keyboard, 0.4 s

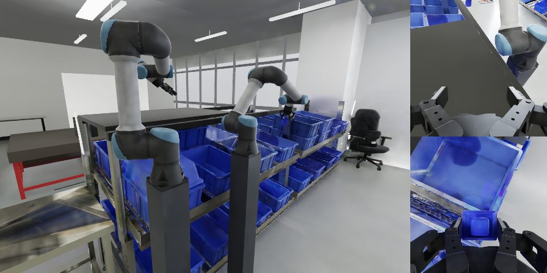R 767 266 1854, 3 91 42, 92 14 -36, 46. L -211 24 1356, 71 64 29, 38 -1 -92, 85. Camera 702, 0 23 97, 100 0 0

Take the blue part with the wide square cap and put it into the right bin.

R> d1 f2 w2 x40
